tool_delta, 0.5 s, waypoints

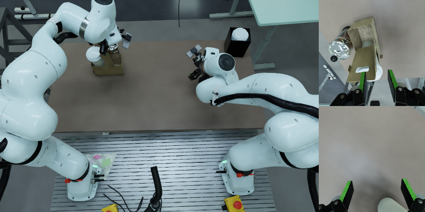R 189 1010 699, -20 85 49, 75 -19 63, 89. L -279 872 730, -22 97 14, -13 12 -98, 44. Camera 1124, -1 90 43, 100 1 0

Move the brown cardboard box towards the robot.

L501500554500501502501
